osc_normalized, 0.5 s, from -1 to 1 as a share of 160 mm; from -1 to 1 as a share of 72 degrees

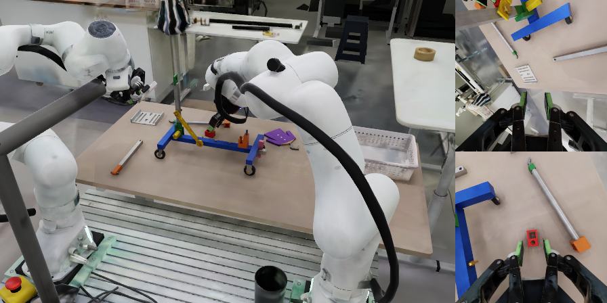R 548 112 49, 9 52 -85, 97 -24 -4, 37. L 384 342 216, 52 11 -85, -80 42 -43, 31. Camera -731 -326 829, 80 24 -55, 29 -96 0

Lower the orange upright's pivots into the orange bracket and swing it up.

[0.007, -0.040, 0.159, 0.067, 0.159, -0.231, 0.10, -0.086, 0.019, -0.168, -0.066, 0.050, 0.276, 0.26]
